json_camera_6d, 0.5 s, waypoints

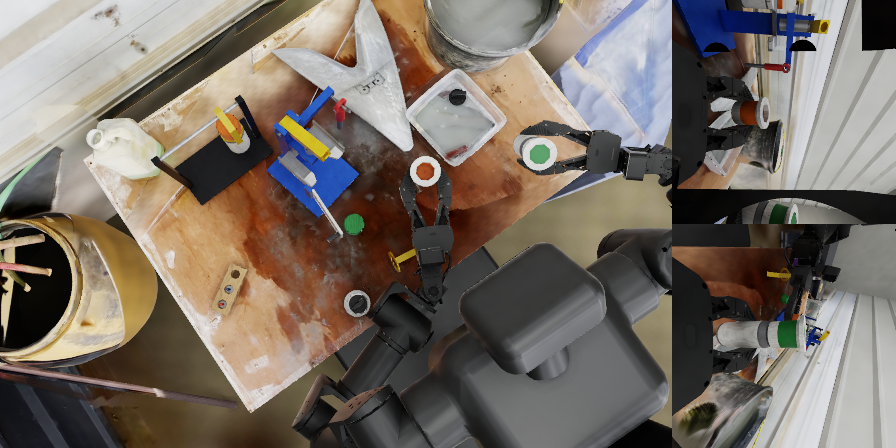R 385 -159 1079, -93 -12 35, 2 -96 -26, 50. L 180 -111 1084, -11 -99 10, 99 -12 -9, 46. Camera 1210, 0 -12 -99
{"right": {"position": [0.385, -0.159, 1.079], "rotation": [-0.366, 0.236, -0.900, 0.025, -0.964, -0.263], "gripper": 0.050}, "left": {"position": [0.180, -0.111, 1.084], "rotation": [-0.101, -0.089, -0.991, 0.989, -0.117, -0.090], "gripper": 0.046}}

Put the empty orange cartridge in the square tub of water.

{"right": {"position": [0.385, -0.159, 1.079], "rotation": [-0.365, 0.237, -0.900, 0.027, -0.964, -0.264], "gripper": 0.007}, "left": {"position": [0.255, -0.204, 1.121], "rotation": [0.250, -0.367, -0.896, 0.933, 0.340, 0.122], "gripper": 0.000}}
